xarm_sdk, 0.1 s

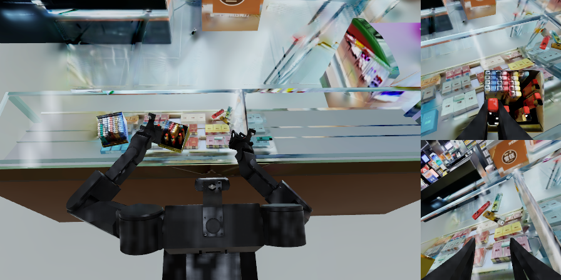R 506 -141 93, 95 14 -29, -2 -88 -47, 41. L 511 232 148, 77 -29 -56, -35 -94 0, 9. Camera -146 20 1181, 49 -2 -87, -3 -100 1
right.set_servo_cartesian([505.9, -140.9, 93.1, -121.7, -56.2, -54.5])
right.set_gripper_position(347)
left.set_servo_cartesian([511.1, 231.6, 147.6, 179.9, -55.8, -20.5])
left.set_gripper_position(80)

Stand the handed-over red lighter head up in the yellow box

right.set_servo_cartesian([505.2, -150.0, 94.5, -127.4, -53.5, -57.4])
right.set_gripper_position(360)
left.set_servo_cartesian([513.2, 234.6, 117.4, 179.6, -54.1, -19.9])
left.set_gripper_position(0)
